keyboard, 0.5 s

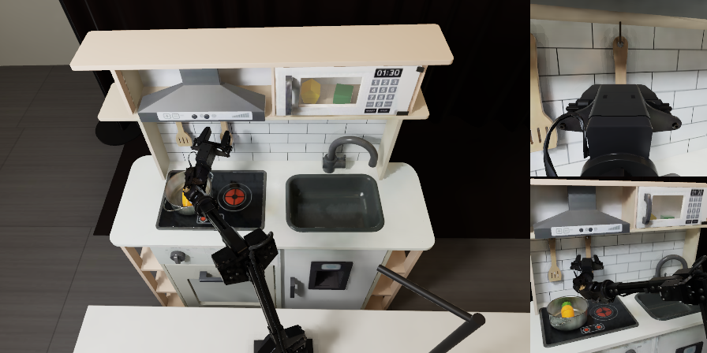R -143 667 656, 29 -19 94, 95 1 -30, 40. Camera 831, -3 79 62, 100 4 0

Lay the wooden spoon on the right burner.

> d5 w16
